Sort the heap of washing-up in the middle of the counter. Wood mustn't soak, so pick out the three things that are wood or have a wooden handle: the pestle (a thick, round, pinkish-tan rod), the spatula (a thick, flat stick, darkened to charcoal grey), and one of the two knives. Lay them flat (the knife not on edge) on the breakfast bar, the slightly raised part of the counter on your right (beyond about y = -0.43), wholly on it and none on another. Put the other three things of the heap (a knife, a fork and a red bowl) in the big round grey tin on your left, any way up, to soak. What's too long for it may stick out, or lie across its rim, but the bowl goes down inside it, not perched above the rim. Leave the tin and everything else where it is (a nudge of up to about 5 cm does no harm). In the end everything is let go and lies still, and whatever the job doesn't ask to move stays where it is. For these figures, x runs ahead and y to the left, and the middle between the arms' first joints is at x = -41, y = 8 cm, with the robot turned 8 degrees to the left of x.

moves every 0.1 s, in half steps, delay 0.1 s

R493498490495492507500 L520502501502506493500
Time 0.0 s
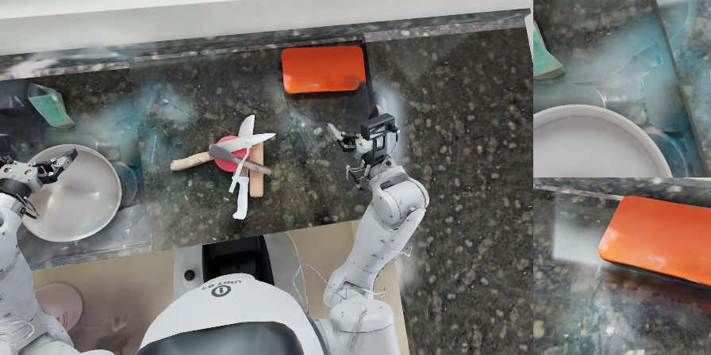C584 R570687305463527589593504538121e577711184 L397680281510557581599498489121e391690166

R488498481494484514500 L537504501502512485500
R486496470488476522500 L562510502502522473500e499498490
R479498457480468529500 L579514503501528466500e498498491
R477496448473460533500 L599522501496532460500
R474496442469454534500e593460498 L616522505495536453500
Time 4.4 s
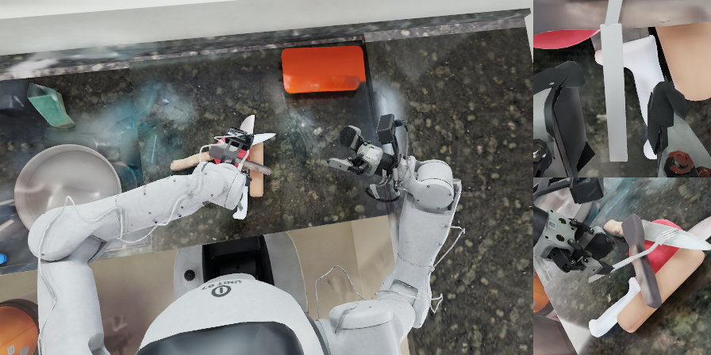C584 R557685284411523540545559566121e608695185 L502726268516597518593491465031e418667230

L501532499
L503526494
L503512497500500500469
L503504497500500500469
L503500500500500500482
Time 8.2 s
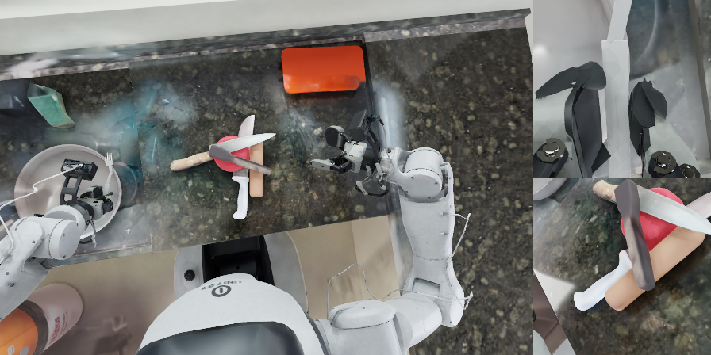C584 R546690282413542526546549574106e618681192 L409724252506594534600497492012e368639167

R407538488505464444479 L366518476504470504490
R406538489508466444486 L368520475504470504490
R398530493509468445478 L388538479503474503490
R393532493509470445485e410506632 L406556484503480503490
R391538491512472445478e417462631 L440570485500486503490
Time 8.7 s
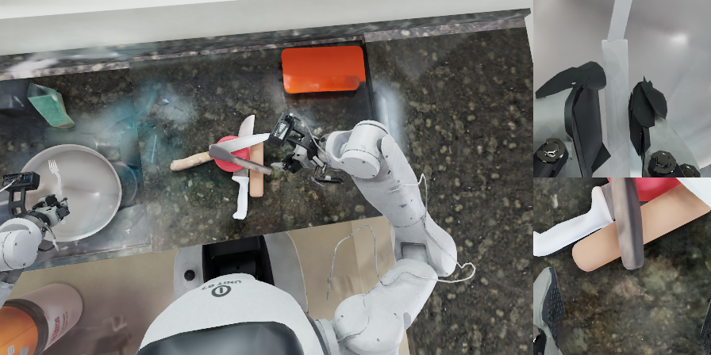C584 R524703279441581506542523588075e610677220 L379730248494592539599499516012e369632157

R400550492512476442485 L462576489499492501490
R422562493510482452484 L486574494
R441566498509486462491 L492568494
R470562497504494480494e459472535 L497550497
R489550500502498493500 L497536497
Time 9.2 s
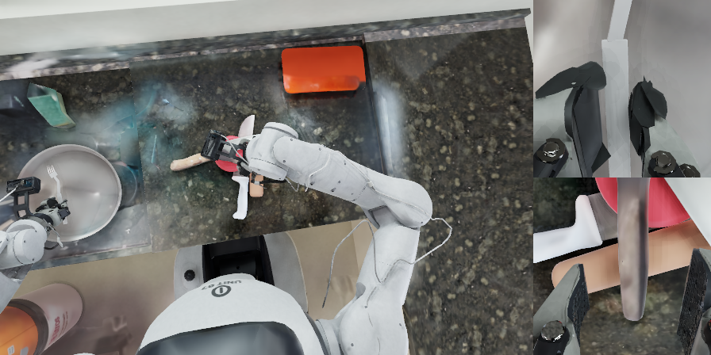C584 R504717277476597507532501595050e591668245 L372747246492592538598500521012e368637162

R504528504 L497518500
R503512500 L500508500
R499504499
R499504499
R499504499
R500504500
hold
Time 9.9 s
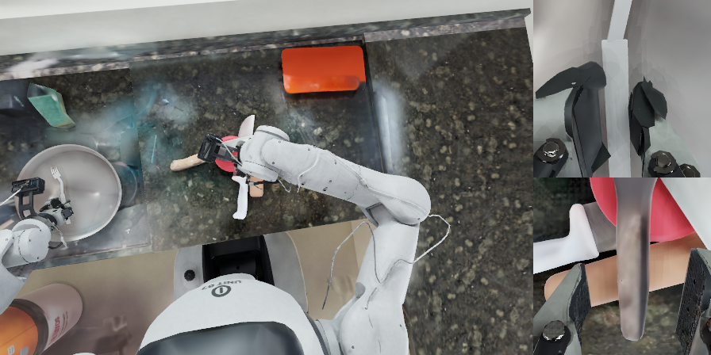C584 R503722278479597507532500595049e589667246 L372750246492592538598500521012e368639164

hold
hold
R503514497 L500500500500498500515
R503526494 L500500500500498500515
R503538494 L501486499500500500513
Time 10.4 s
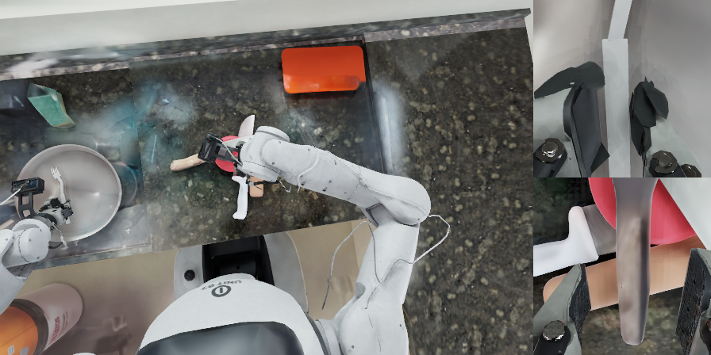C584 R503724278478597508532500595049e590667246 L371750246491592538598500522018e368638163

R502542496e504484504 L501472499
R503544497e504478507 L500446503
R508540503 L500432506
R503530503 L498414507
R500524500 L500404503
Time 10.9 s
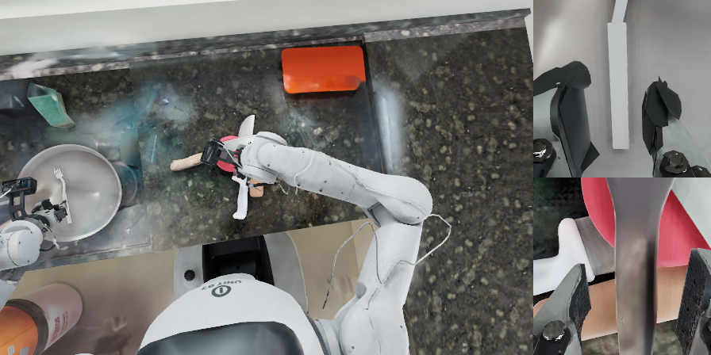C584 R504734277478597507532500595049e590666246 L372740245492592537598500521026e368634159

R499512499500498500460e498486507 L500408506
R499504499500498500460e498478510 L501418507
R503482503501500499464 L501452504
R506468503501500499472 L501480504
R506448503501500501472 L503496500
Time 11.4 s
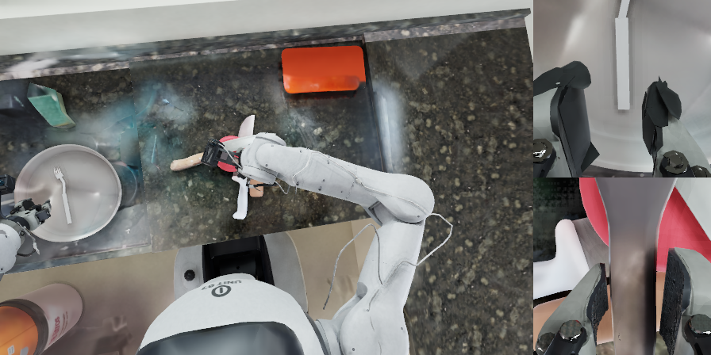C584 R504735276479598507532500595029e591663247 L371723246491592538598500522026e370628152

R507434505501500501472
R508426506e512450508
R507422505e512442508
R507450507
R501480507
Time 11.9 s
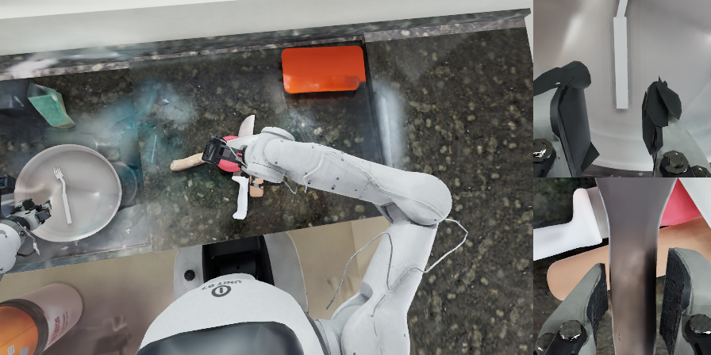C584 R506720277479597507532500595029e594655248 L372723246491592538598500522026e370628152

R500498500
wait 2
R520498498500504500490
R538498494500510500490
R568498491500518500490
R588500487500520500490e573478452
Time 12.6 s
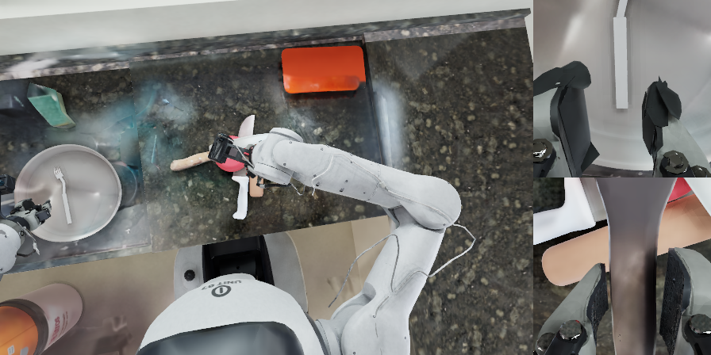C584 R512719276479597508536500593029e599653244 L372723246491592538598500522026e370628152

R614500485500526500490e589476429
R631498483501530499490
R637498480500534500490
R635500479499534499490
R637502477499532499490
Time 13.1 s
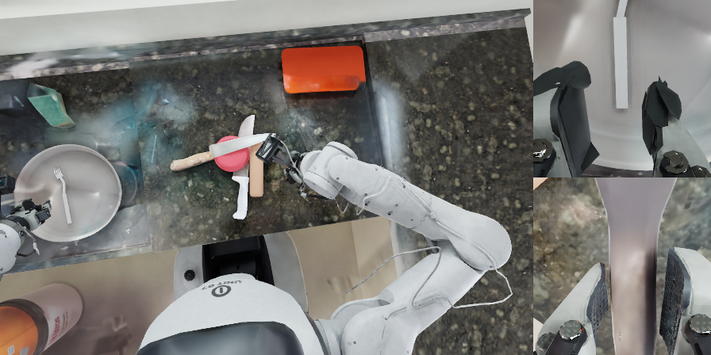C584 R541718272482598513558500581029e619649225 L372723246491592538598500522026e370628152

R638500479500532500490
R638500479500534500490
R638500479499534499490
R637502477499534499490
R638502479500534500490
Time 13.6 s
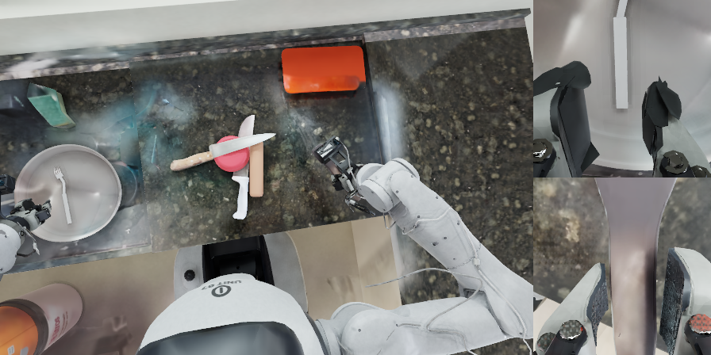C584 R576718267487598517579500562029e631644196 L372723246491592538598500522026e370628152

R640502477500534500490
R641500479499534499490e496462425
R641500479497534500490e492458442
R644502476499534499490
R644502476499534499490
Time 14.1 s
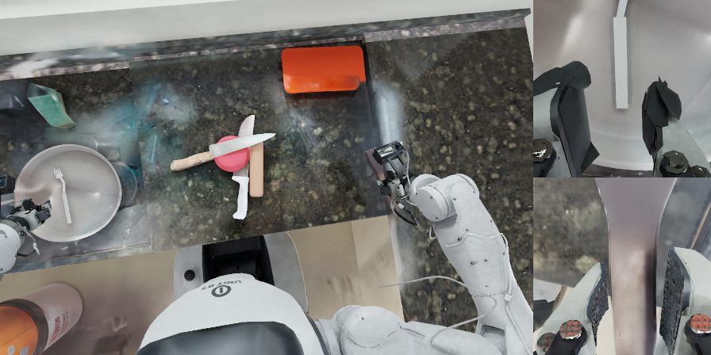C584 R610718262492598520593500537029e631637176 L372723246491592538598500522026e370628152

R640502477499534499490
R625520482499530499490
R610540483499526499490
R576562485497518500490e503494521
R546574490499512501490e506496530
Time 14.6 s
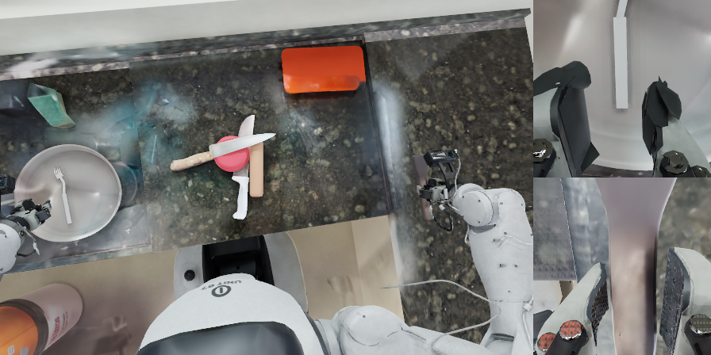C584 R641724258498598521599499512029e630635172 L372723246491592538598500522026e370628152

R519578491
R509572492
R502554496
R500540497
R499520499
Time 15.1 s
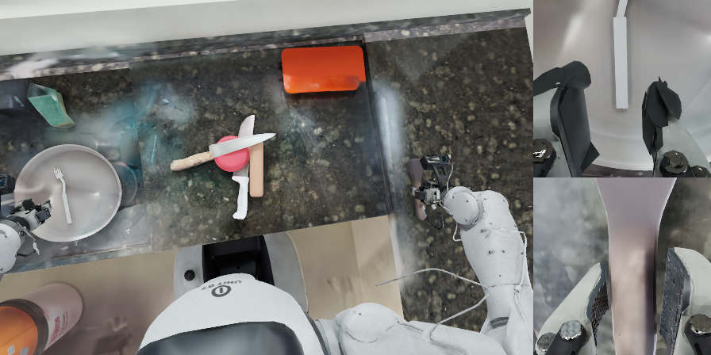C584 R645739257498598520600500508029e631636178 L372723246491592538598500522026e370628152

R499508499
hold
hold
R500500500500500500520
R500500500500500500520
R500500500500500500518
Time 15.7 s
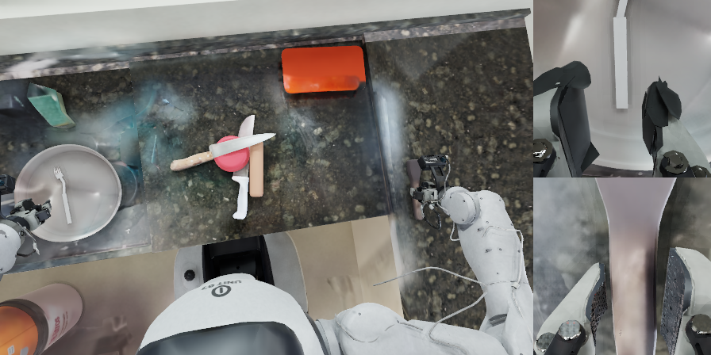C584 R645741256498598520600500508037e631637179 L372723246491592538598500522026e370628152

hold
hold
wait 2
R500480500
R500458500
R494424505501498499500
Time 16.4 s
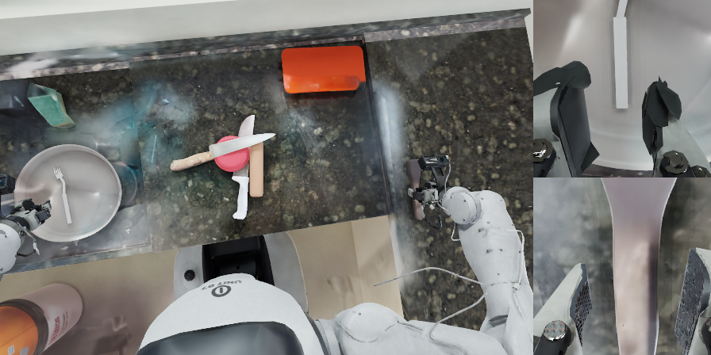C584 R645739256498598519600500508048e631636178 L372723246491592538598500522026e370628152

R484404506501496499500
R443408515503484500500
R406422519503472500500
R375456520501464501500
R368482522503462500500e502492520
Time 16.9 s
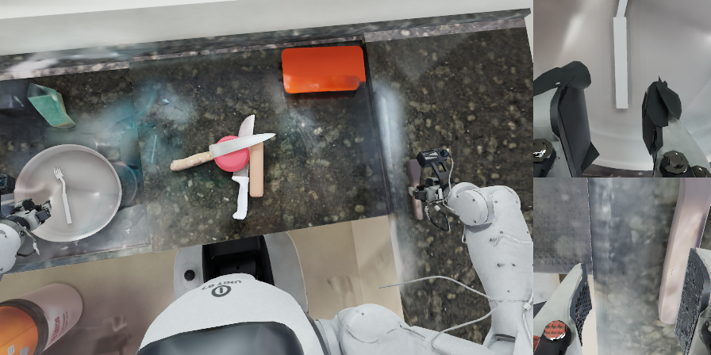C584 R631720258496598519598500521048e630634173 L372723246491592538598500522026e370628152

R361498520500460500500e506496536
R359500516499458501500
R359500516499458501500
R361498517500460500500
R359498518500460500500
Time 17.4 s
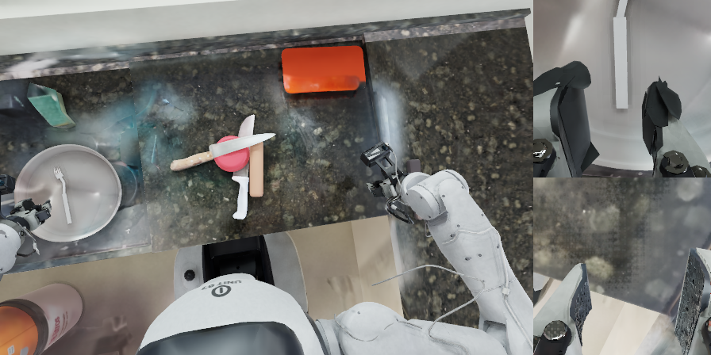C584 R598719263490598516585500553048e631636183 L372723246491592538598500522026e370628152

R359498518500460500500
R359498518501458501500
R358498520501458501500
R359496518500460500500
R358496520501460501500
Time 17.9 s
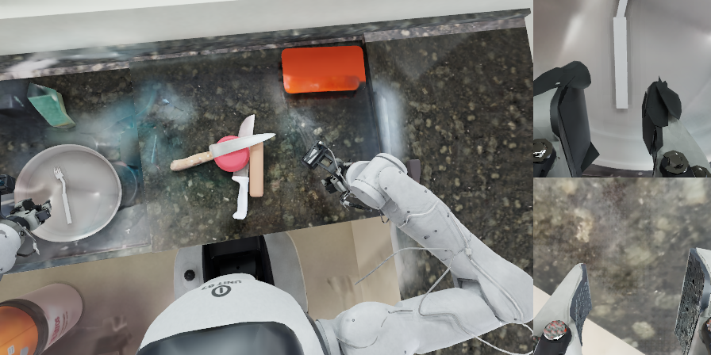C584 R563719267486598511561500579048e627648206 L372723246491592538598500522026e370628152

R359496521501460501500
R361498520500460500500e419558610
R361498520500460500500e407548605
R359498518499462501500
R362498519500462500500
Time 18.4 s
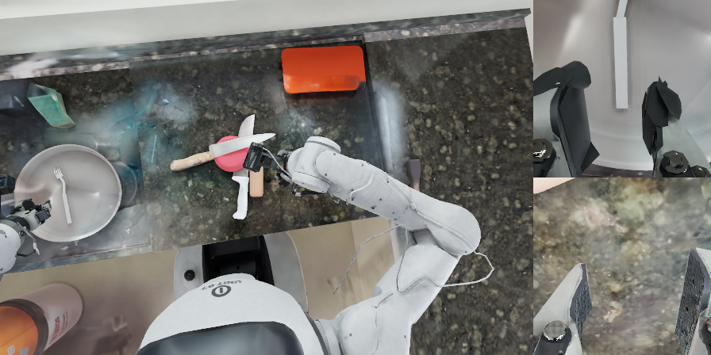C584 R528719272483598506530500595048e609660234 L372723246491592538598500522026e370628152

R362498519500460500500
R363498517500460500500e381486572
R365498519500462500500e377474562
R368500522501462499500
R366506520501462499500
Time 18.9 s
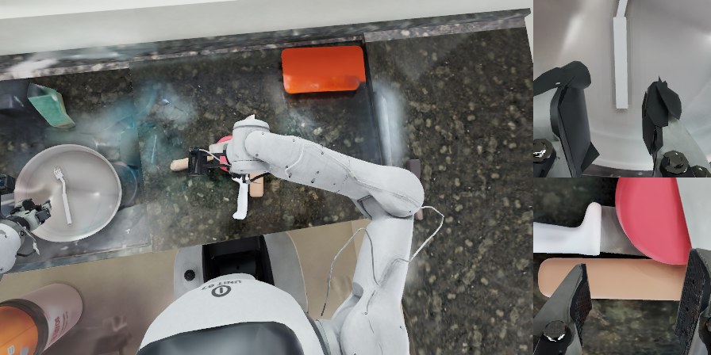C584 R494719276482598499495500600048e580661252 L372723246491592538598500522026e370628152

R385524517501468499500
R405542515501474499500e395482507
R447552508500486497500e438482503
R484550506
R503530506
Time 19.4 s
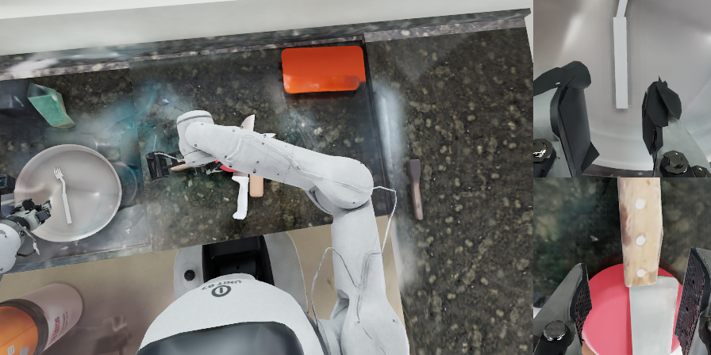C584 R471727279483598495473500596048e555659256 L372723246491592538598500522026e370628152

R503510500
hold
hold
R500512500
R500526500
R501540499
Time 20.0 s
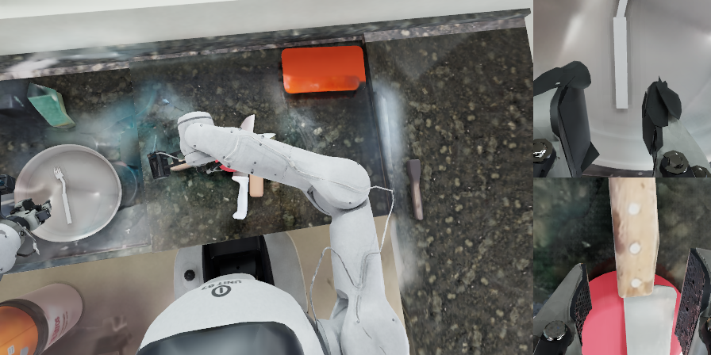C584 R471731279483598496474500596048e554660255 L372723246491592538598500522026e370628152

R501546499e493502498
R501546499e493500498
R504542502
R503532500
R503526497
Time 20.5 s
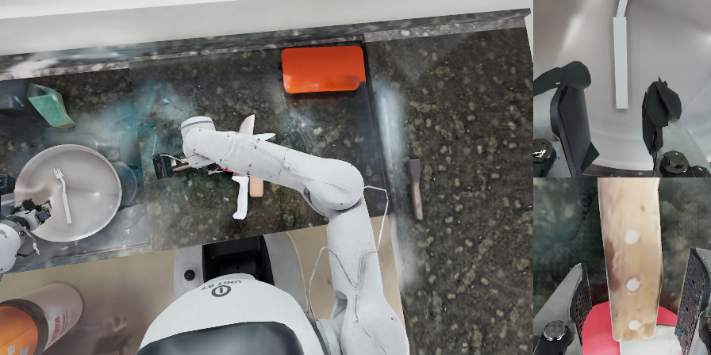C584 R471741279483598496474500596048e553662254 L372723246491592538598500522026e370628152

R501514499500500500460
R501506499500500500460
R500502500500500500465
R500502500500500500469
R500502500500500500469
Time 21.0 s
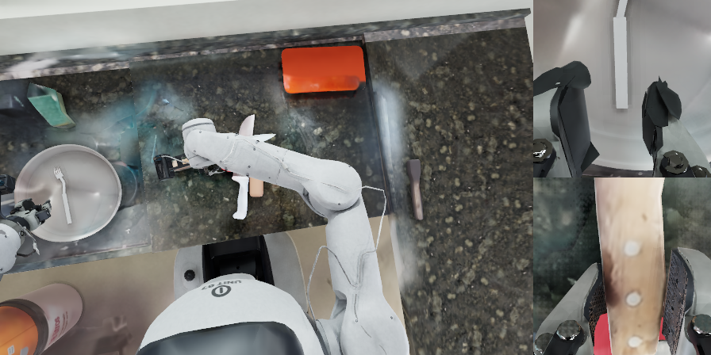C584 R471744279483598496474500596032e552663254 L372723246491592538598500522026e370628152

R501502499500500500469
R503484500
R506468500
R507440505
R508422506
R507414507
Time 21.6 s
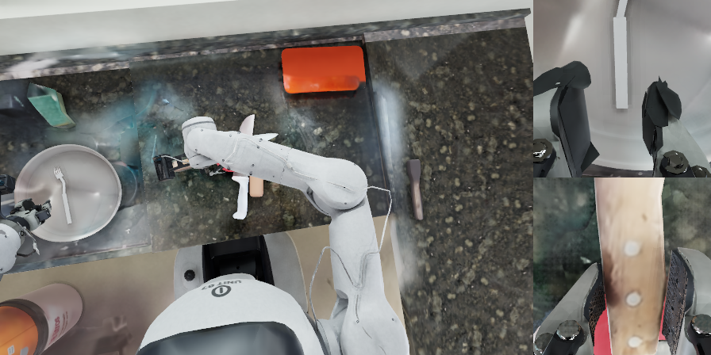C584 R472737278484599495473501596032e554660255 L372723246491592538598500522026e370628152

R507412507e518440513
R503444506e510454507
R502476509
R503498503
hold
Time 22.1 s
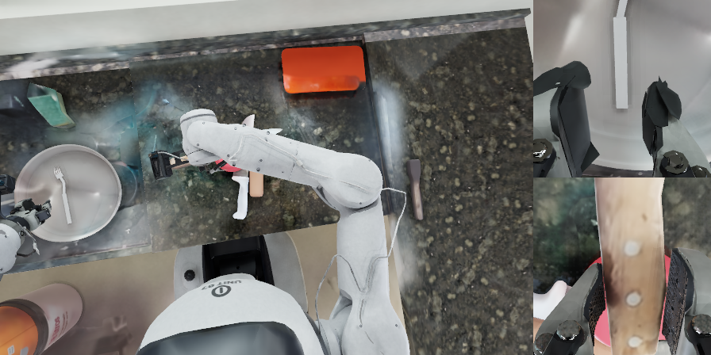C584 R473724279483598496473500596032e558652257 L372723246491592538598500522026e370628152

R500498503
R500498503
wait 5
R520498501500504500490
R540498499499510501490
R568498500499518501490
R585498498500522503490e589482494
R609496497500526503490e612478483
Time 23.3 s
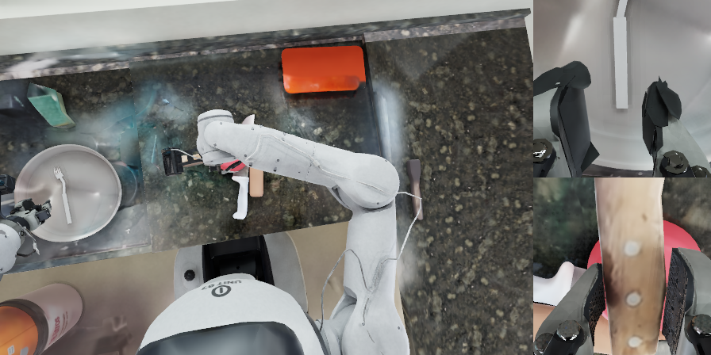C584 R483724279482598497483500599032e568651256 L372723246491592538598500522026e370628152

R628496497500530500490
R635498495500534503490
R633498494500534503490
R636498494500534503490
R635498495500534503490
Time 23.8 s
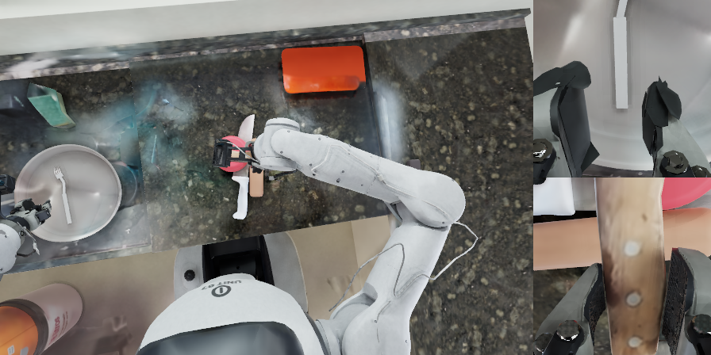C584 R515723279479598503512500599032e598648246 L372723246491592538598500522026e370628152

R635498495500534503490
R635498495500534503490
R635496495503536503490 L520500506499508499500
R636498497503536503490 L539500513497516500500
R635498495500534503490 L571498524497530500511
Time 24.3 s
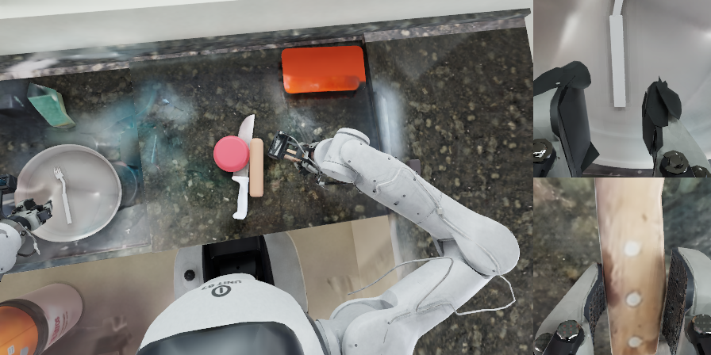C584 R549722279478597510542500591032e621646223 L373723246493593537598500519026e370629153

R635498495500534503490 L591498531497540500511
R635496495501536501490 L613496537496548498517
R636496497501538501490 L624496540496554498511
R635496498503536503490 L633494544497556500517
R636496500503536503490 L633494544496556501511
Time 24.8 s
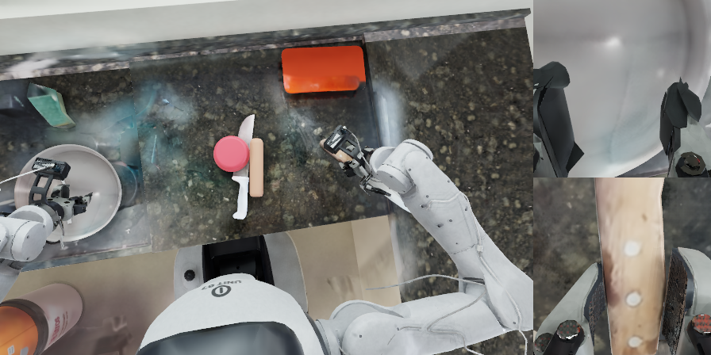C584 R582722278481596518568500574032e630645199 L398723254506594533598501479047e368636164

R637496498503536503490 L634494545496556501516
R636496500504536502490e503478451 L630494546496554501511
R637496498503536500490e501474463 L628494545497556503517
R639500491500536500490 L628494545498556504512e544566609
R638502493500536500490 L629496542497554506516e556560611
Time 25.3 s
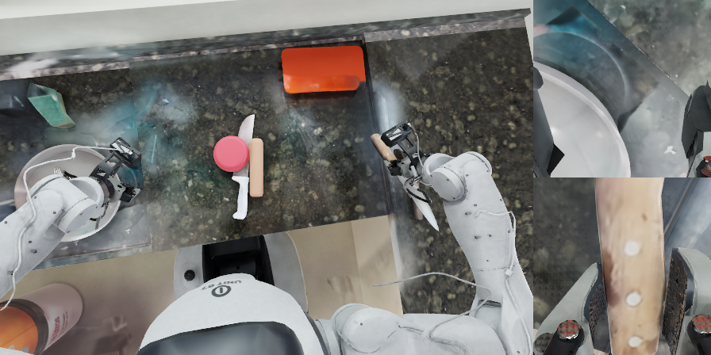C584 R616720278485595526587500549032e632642186 L431722264518596522575501434071e372650189

R637498496503536500490 L631498542497554503511
R636500497503536500490 L628496545498556504516
R637502496501536501490 L627498543497554506511
R618522498501530501490 L629496542498554507517
R600542500503526500490 L627496543498554507512e605476602
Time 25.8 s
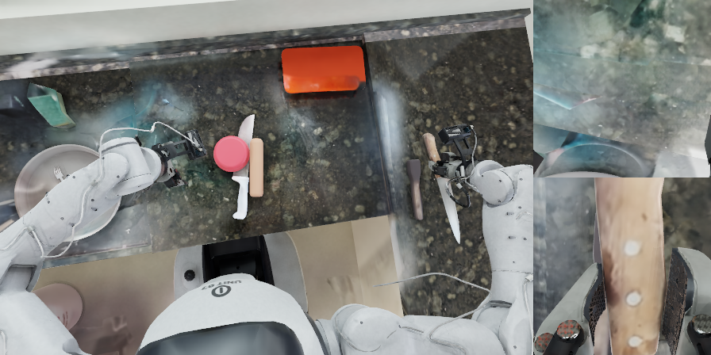C584 R651721277494595532598500520032e632641185 L463721273521597509534501406095e391659216

R564564495500516500490 L627502543500554506516e615464592
R541576495497510500490 L621506546501552507511
R516576496 L603526535501544507513
R506572495 L585542530503536506508
R499554496 L545552516500518503505e564494520
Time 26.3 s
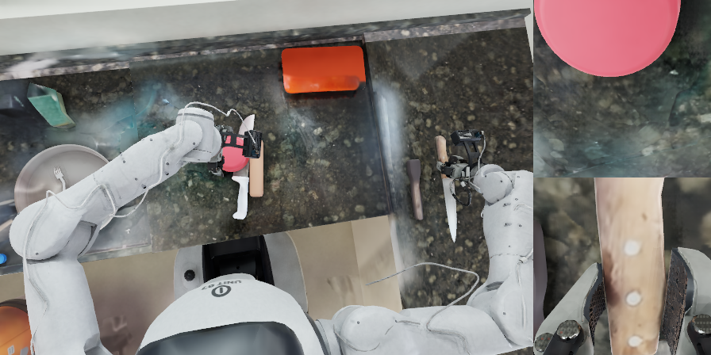C584 R664736278497594534600500508032e631644193 L493724283518598500489502401117e418655235

R497540494 L518552505e532494508
R497520497 L493530507
R496510498 L499510501
R497504500
R496504501
